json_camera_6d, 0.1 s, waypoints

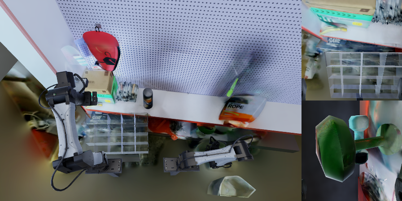R 449 316 1150, 11 -59 80, -7 80 60, 97. L -333 -5 784, -3 5 100, 100 -3 3, 98. Camera 1314, 0 -53 -85
{"right": {"position": [0.449, 0.316, 1.150], "rotation": [0.991, 0.123, -0.046, -0.071, 0.799, 0.598], "gripper": 0.097}, "left": {"position": [-0.333, -0.005, 0.784], "rotation": [-0.029, -0.998, 0.049, 0.999, -0.028, 0.032], "gripper": 0.098}}

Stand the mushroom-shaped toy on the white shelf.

{"right": {"position": [0.454, 0.296, 1.163], "rotation": [0.999, 0.047, -0.024, -0.015, 0.690, 0.724], "gripper": 0.098}, "left": {"position": [-0.333, -0.005, 0.784], "rotation": [-0.029, -0.998, 0.049, 0.999, -0.028, 0.032], "gripper": 0.098}}
